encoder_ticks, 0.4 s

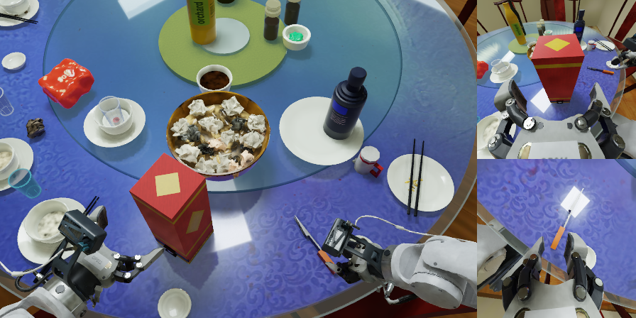R joints -108 43 89 -138 16 1 11, 346 -177 68, 43 48 -77, 74 -67 0, 38. L joints 86 23 -66 -130 0 -10 21, 419 212 252, 71 -69 -18, -70 -71 -2, 126. Camera 137 77 900, 51 -9 -85, -18 -98 0
820,2533,3056,482,2225,2059,2168,38,3027,2305,1298,563,2051,1930,2281,126

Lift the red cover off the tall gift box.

821,2533,3056,482,2225,2059,2169,38,3119,1903,1148,616,2261,1960,2094,126
